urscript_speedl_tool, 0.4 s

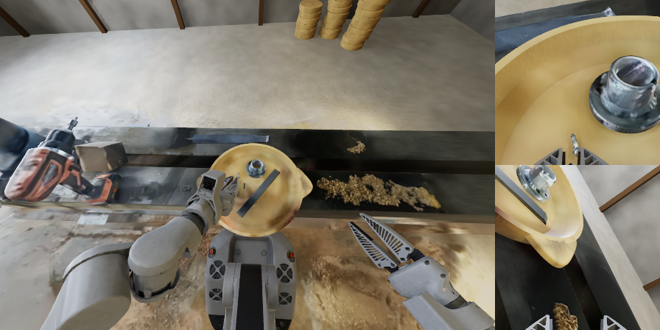R 307 454 48, -36 35 87, 42 -77 48, 33. L -63 505 197, 25 70 67, 94 0 -35, 9. Base. Camera 563, -2 89 46, 100 2 0

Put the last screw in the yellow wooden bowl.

speedl(in_tool([0.000, 0.000, 0.000, 0.00, 0.00, 0.00]), a=5) # right
rq_move(184) # right
speedl(in_tool([-0.027, 0.003, 0.026, 0.01, 0.00, 0.00]), a=5) # left
rq_move(247) # left
set_base([0.000, 0.000, 0.000])
